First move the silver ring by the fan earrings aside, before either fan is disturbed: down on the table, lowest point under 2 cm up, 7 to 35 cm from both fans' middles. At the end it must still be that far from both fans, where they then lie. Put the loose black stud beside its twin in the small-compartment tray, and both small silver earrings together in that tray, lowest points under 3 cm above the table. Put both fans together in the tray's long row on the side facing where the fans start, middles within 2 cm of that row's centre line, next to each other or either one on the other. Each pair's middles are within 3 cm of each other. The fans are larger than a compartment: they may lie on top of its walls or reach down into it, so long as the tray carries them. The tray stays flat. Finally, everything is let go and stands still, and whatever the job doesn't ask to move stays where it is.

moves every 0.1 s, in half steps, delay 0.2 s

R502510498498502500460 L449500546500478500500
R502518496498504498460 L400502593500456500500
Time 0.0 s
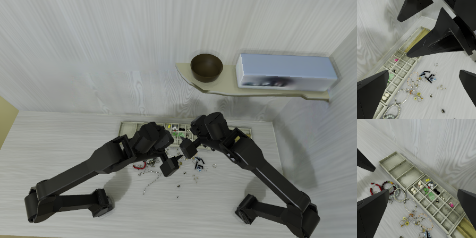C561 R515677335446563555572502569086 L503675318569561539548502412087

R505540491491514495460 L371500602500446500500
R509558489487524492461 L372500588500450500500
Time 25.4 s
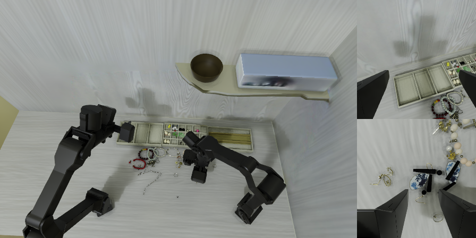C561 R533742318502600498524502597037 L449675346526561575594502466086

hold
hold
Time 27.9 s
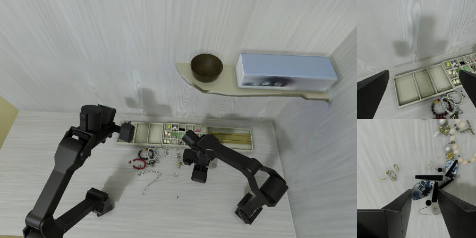C561 R532737318502600497524502597029 L449675346526561575594502466086

hold
hold
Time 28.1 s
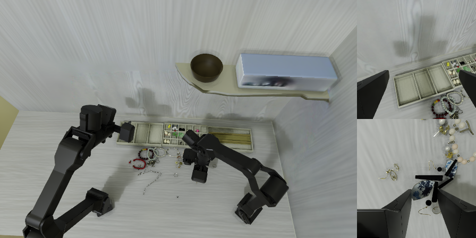C561 R532736318502600497524502597029 L449675346526561575594502466086

R500500516
R500498532
R503498556500498500500
R503498574
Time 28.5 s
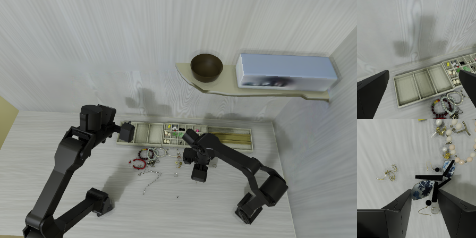C561 R532736320502600498525502597029 L449675346526561575594502466086

R505498588500496500500
R503498592
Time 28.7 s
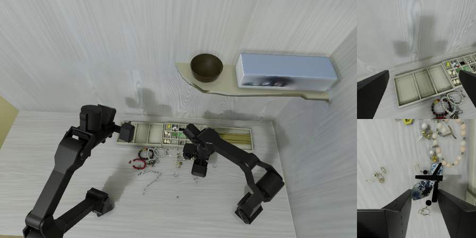C561 R532736326502600497524502597029 L449675346526561575594502466086

R504500584
R503502574500498500500
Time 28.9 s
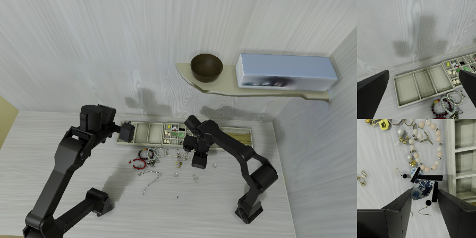C561 R533736337502600497523502597029 L449675346526561575594502466086

R502512552
R502520536
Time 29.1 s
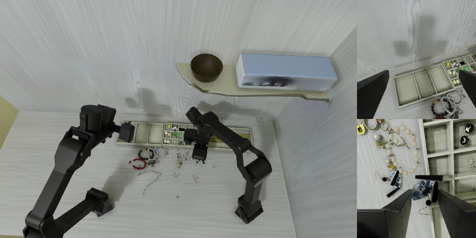C561 R533736345502600497523502597029 L449675346526561575594502466086

R500524516
R501522506
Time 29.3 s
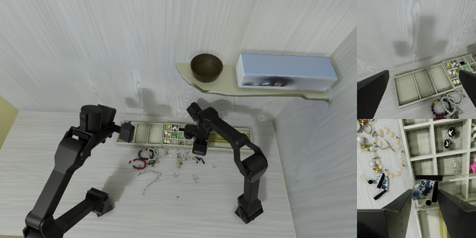C561 R533737348502600497522502597029 L449675346526561575594502466086

R500514500500498500514
R500506500500498500508
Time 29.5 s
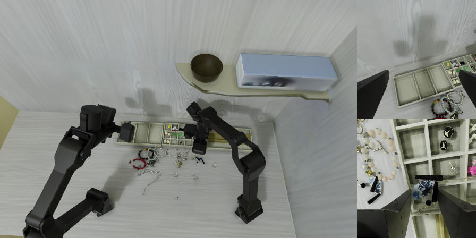C561 R533740349502600497523502597029 L449675346526561575594502466086

hold
R500500500500500500495
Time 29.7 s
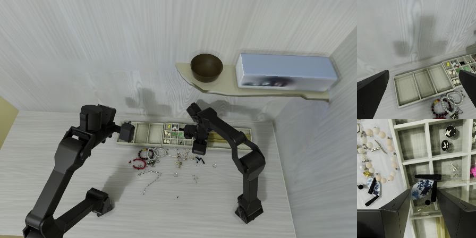C561 R533741349502600497522502598042 L449675346526561575594502466086

R500500498500500500506
R500500500
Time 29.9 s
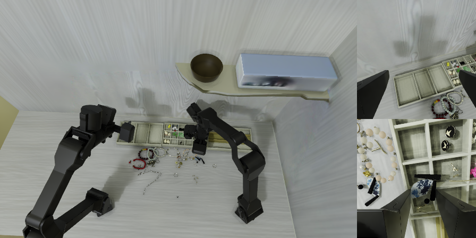C561 R533741349502600497522502598037 L449675346526561575594502466086

hold
hold
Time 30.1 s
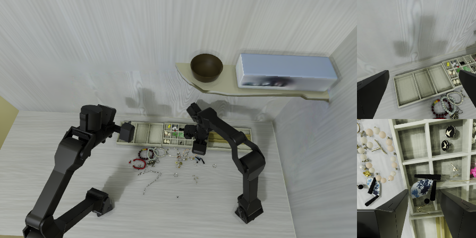C561 R533741349501600497522502598037 L449675346526561575594502466086

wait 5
R501486494500502498500
R501470488500506500500
R503480457502510500488
R505500425500514500488
